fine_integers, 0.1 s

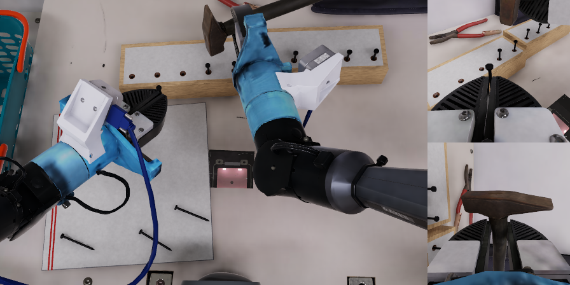R 395 20 153, 94 24 -23, 23 3 97, 20. L 305 138 96, 73 -55 -40, -60 -80 0, 2. Camera 1 -1 708, 37 8 -93, 4 -100 -7
39483,1976,15257,12536,15648,12675,1969,30539,13821,9578,22564,-7440,14714,162

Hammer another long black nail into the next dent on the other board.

39505,2004,15554,12495,15658,12693,0,31173,13597,9698,22522,-7414,14788,0
